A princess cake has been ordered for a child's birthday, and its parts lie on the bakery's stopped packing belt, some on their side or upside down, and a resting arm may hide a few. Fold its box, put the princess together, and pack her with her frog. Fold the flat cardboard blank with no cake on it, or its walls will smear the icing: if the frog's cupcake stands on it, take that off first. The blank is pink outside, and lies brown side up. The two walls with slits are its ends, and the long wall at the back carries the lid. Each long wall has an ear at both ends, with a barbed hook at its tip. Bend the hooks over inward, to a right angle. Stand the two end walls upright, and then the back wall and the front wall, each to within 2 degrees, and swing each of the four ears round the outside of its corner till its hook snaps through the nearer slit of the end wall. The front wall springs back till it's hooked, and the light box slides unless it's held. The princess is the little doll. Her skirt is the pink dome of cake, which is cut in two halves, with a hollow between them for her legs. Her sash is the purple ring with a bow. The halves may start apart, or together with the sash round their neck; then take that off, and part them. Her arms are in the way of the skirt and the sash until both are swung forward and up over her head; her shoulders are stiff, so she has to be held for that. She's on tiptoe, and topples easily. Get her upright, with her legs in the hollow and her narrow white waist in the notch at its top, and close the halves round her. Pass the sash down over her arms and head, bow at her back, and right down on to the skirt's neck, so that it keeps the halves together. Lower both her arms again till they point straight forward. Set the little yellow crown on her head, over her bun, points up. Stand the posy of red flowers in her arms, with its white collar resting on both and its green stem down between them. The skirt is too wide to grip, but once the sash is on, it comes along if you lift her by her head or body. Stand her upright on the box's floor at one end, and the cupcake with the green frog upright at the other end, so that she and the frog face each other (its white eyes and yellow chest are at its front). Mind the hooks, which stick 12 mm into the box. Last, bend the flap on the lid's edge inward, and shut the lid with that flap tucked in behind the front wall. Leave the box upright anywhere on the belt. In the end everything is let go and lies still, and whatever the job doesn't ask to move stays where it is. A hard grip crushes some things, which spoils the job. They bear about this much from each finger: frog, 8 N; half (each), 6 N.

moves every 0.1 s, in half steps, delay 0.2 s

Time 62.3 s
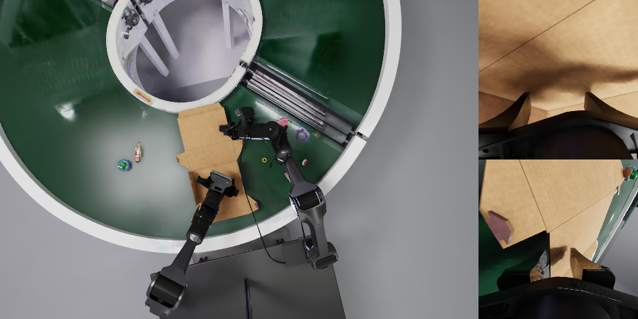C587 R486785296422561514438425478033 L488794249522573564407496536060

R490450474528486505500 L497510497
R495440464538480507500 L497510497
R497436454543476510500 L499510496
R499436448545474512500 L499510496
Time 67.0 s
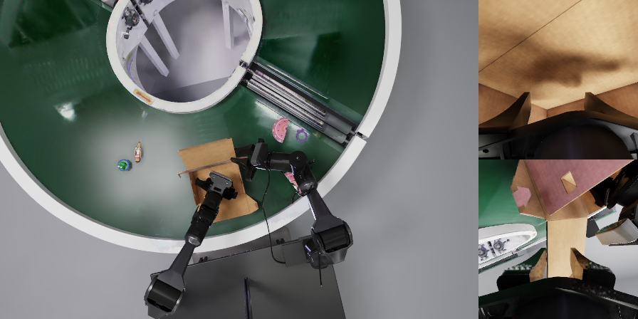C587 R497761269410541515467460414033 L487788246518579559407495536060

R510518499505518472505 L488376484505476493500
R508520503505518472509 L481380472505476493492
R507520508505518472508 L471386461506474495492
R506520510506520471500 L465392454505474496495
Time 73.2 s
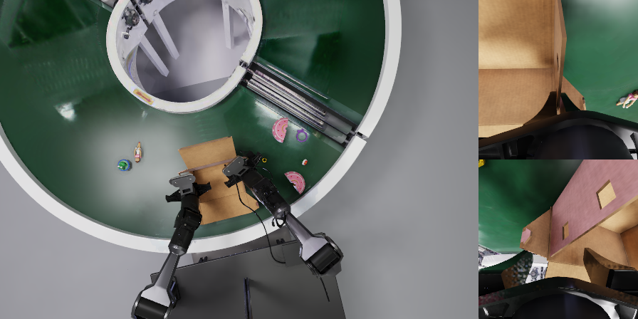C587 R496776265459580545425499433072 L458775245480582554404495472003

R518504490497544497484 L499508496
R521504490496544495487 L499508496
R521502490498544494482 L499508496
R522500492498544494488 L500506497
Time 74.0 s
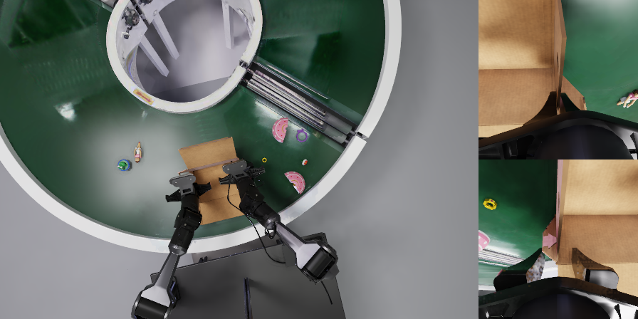C587 R500776263482581556404497474035 L458775245480582554404494474003

R499496493503500492475 L497506497
R493496492503496495487 L499506496
R492496494503498497489 L499506496
R492496494503498497489 L499506496
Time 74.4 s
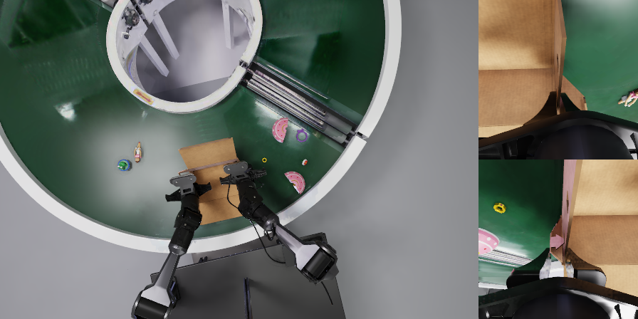C587 R502776263487581557403500478020 L458775245481582554403494475003

R490496495503498497489 L499506496
R492496497 L499506496
R493498498 L499506496500494497498
R493498498 L499506496500494497498
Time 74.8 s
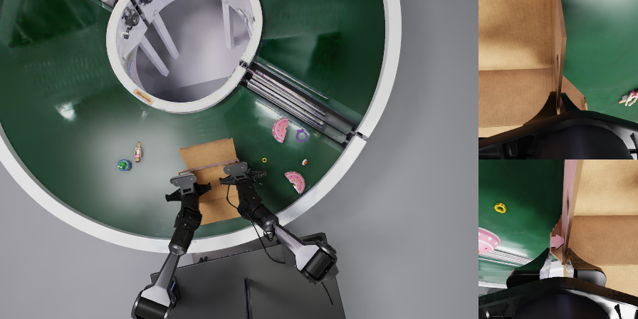C587 R502775262488581557402501478020 L458775245481582554403493476003

R493500498 L499506496500494497498
R494500500 L499506496500494497498
R496502498 L499506496500494497498
R496506498 L499506496500494497498
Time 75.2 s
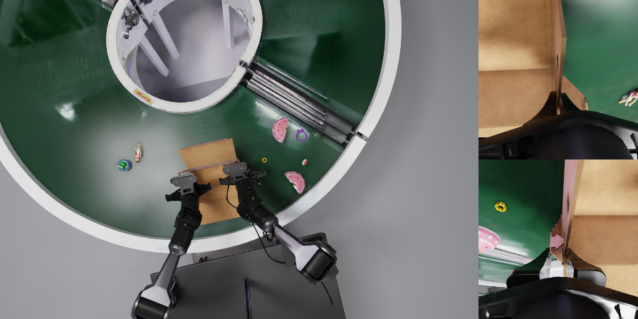C587 R502775262488581558402501478019 L458775245481582554403493476003

R496506498 L499506496500494497498
R496504498 L499506496500494497498
R496506498 L499506496500494497498
R496506498 L499506496500494497498
R496506498 L500506497500494497498
R496504498 L500506497500494497498
R499506498 L499506496500494497498
R499506498 L500506497
R497504497 L500506497
R499504498 L500506497
R499506498 L500506497
R499504498 L500506497
R499504498 L500506497
R499504498498500501514 L500506497
R499504498498500501514 L500506497
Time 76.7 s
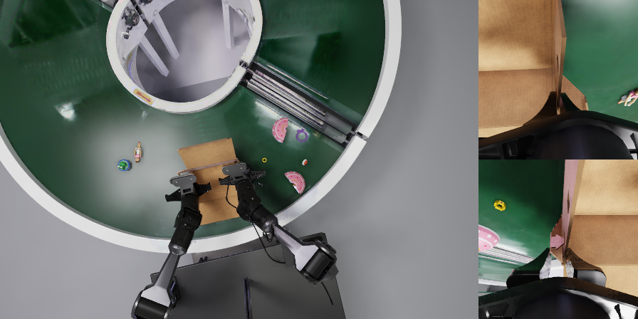C587 R502775263488580558403502477019 L458775245480582554403493475003

R499504498498500501510 L500506497
R508504501 L500506497
R508502501 L500506497
R508502501 L500506497
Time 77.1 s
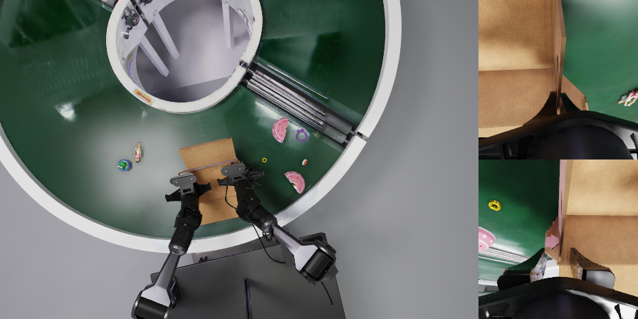C587 R500775262486580558403501476033 L458775245480582554403493475003

R507502502499496498500 L500506497
R507502502499490498500 L500506497
R505500503499484498500 L500506497
R503496503500482500500 L500506497
R505492506503482500500 L500506497
R504490507503482500500 L500506497
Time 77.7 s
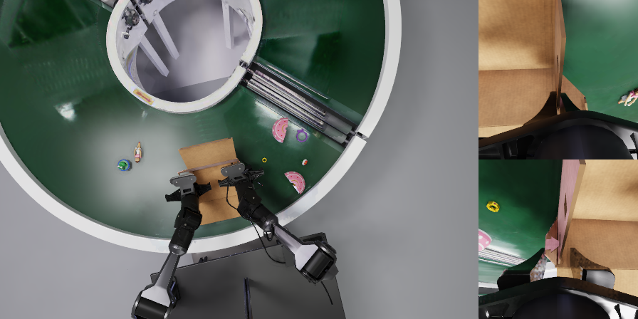C587 R500777262483581556405501470033 L458775245480582554403493475003

R505490509503482500500 L500506497
R505488509501482502500 L500506497
R504488510503482503500 L500506497
R504486510503482503500 L500506497
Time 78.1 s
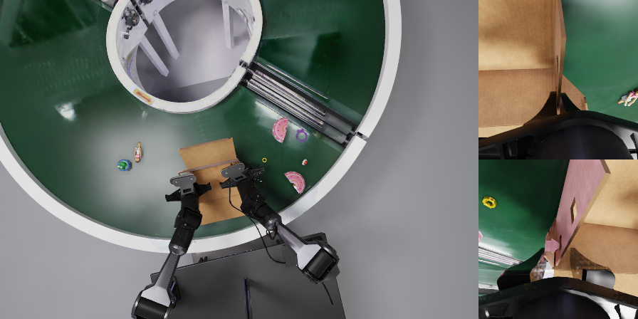C587 R500777261478582553408501460033 L458775245480582554403493475003

R504484510504482502500 L500506497
R502484511505482503500 L500506497
R503482513505482503500 L500506497
R503482513504482505500 L500506497
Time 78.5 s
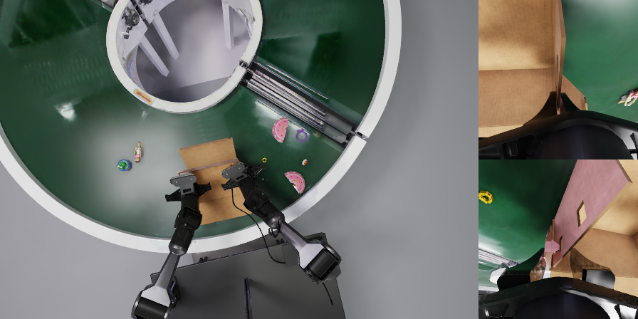C587 R499778261472582550414501450033 L458775245480582554403493475003

R506480513504490505500 L500506497
R506480513504496505500 L500506497
R505480512504500505500 L500506497
R505480512504502505500 L500506497
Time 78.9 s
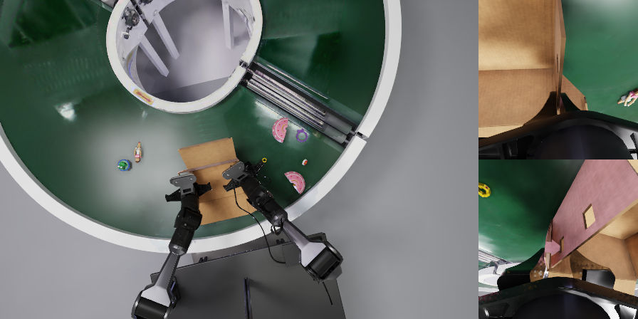C587 R499778261468582547419501442033 L458775245480582554403493475003

R505480512504502505500 L500506497
R505482512 L500506497
R505486509 L500506497
R504492507 L500506497
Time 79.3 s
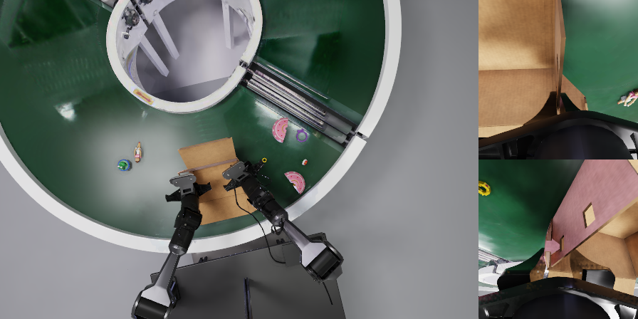C587 R499777261467582547419501441033 L458775245480582554404494474003

R504496505 L500506497
R503498503 L500506497
L500506497
L500506497
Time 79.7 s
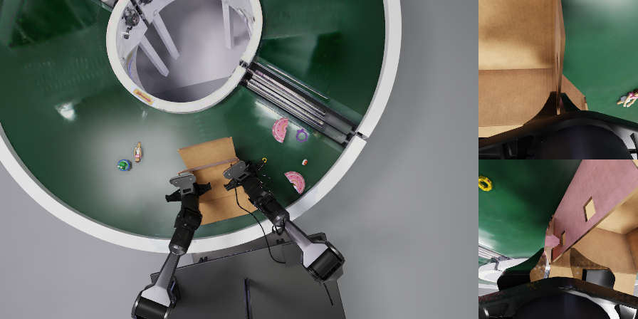C587 R499776262466581548419500442033 L458775245480582554404494474003

L500506497
R503500503 L500506497
R503500503500498500500 L500506497
R503502503500496500490 L500506497
R500502500500498500490 L500506497
R499500498500498500495 L500506497
R496500495 L500506497
R495502497 L500506497
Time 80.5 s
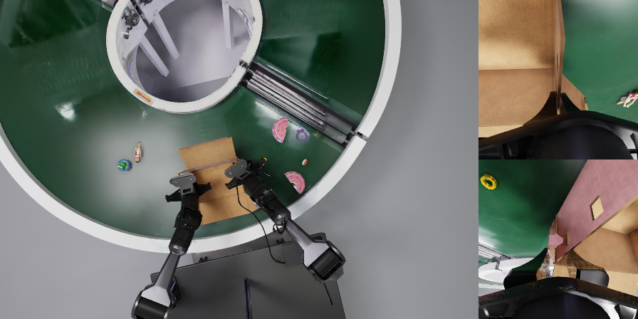C587 R500776263466581548419500441024 L458775245480582554404494474003

R495502497 L500506497
R498500494 L500506497
R498500491 L500506497
R498502489 L500506497
R499502487 L500506497
R501502489 L500506497
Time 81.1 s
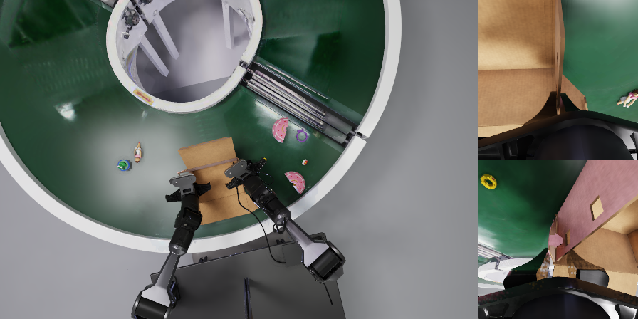C587 R500776263466581548419501441024 L458775245480582554404494474003

R501504486 L500506497
R502504487499504498495 L500506497
R501506489499508498495 L500506497
R501506489499506498500 L500506497
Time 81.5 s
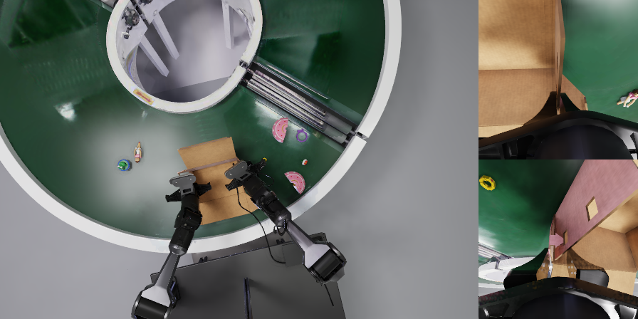C587 R500775262465580548419500442023 L458775245480582554404494474003

R499506487 L500506497
R499506487 L500506497
R499506487 L500506497
R499506487 L500506497
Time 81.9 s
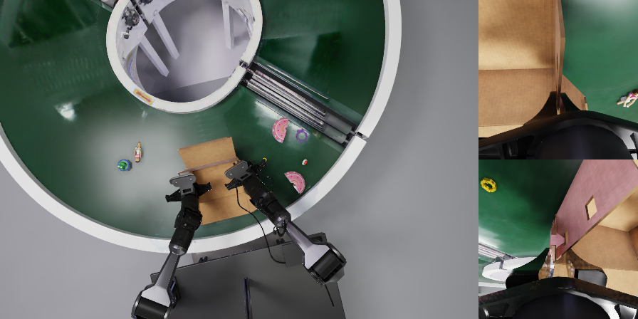C587 R500775262466580550417500444021 L458775245480582554404494474003

R499506490 L500506497
R499506490 L497506497
R498506491 L497506497
R498504491 L497506497
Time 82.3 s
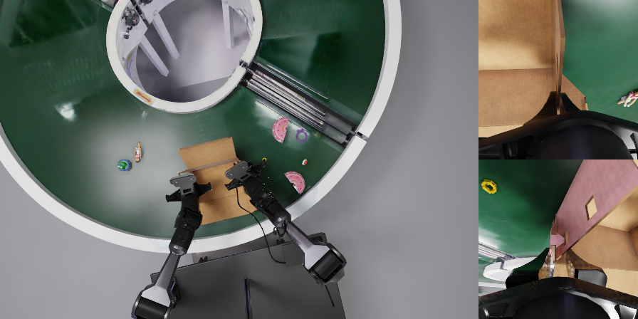C587 R501775262467580550416500445021 L458775245480582554404494474003

R498504494 L497506497
R498504494 L497506497
R499504496 L497506497
R499504496 L497506497
